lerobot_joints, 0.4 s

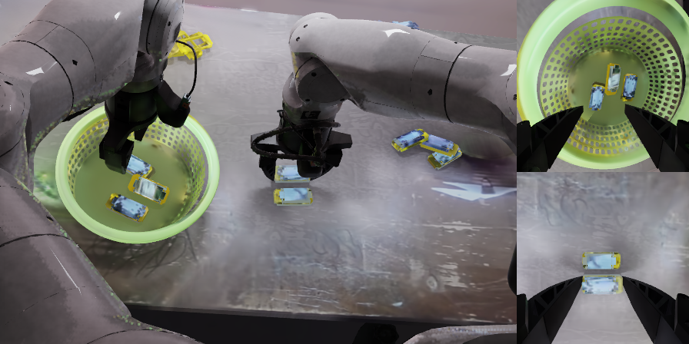R joints -14 -93 -36 -42 -5 -42 52, 454 4 29, -11 -2 -99, -1 100 -2, 60. L joints 18 -55 6 -60 4 6 -75, 466 257 64, -12 7 -99, -93 35 14, 76. Camera -4 197 853, 48 -14 -87, -6 -99 13
{"right_j1.pos": -13.9, "right_j2.pos": -93.2, "right_j3.pos": -36.1, "right_j4.pos": -41.9, "right_j5.pos": -5.0, "right_j6.pos": -41.8, "right_j7.pos": 52.5, "right_grip.pos": 67, "left_j1.pos": 18.2, "left_j2.pos": -55.4, "left_j3.pos": 6.3, "left_j4.pos": -60.3, "left_j5.pos": 4.0, "left_j6.pos": 6.5, "left_j7.pos": -75.5, "left_grip.pos": 84}

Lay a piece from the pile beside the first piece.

{"right_j1.pos": -16.2, "right_j2.pos": -94.3, "right_j3.pos": -36.9, "right_j4.pos": -38.8, "right_j5.pos": -6.5, "right_j6.pos": -42.6, "right_j7.pos": 50.7, "right_grip.pos": 85, "left_j1.pos": 27.4, "left_j2.pos": -39.6, "left_j3.pos": -3.8, "left_j4.pos": -83.4, "left_j5.pos": -6.4, "left_j6.pos": 40.4, "left_j7.pos": -57.0, "left_grip.pos": 85}
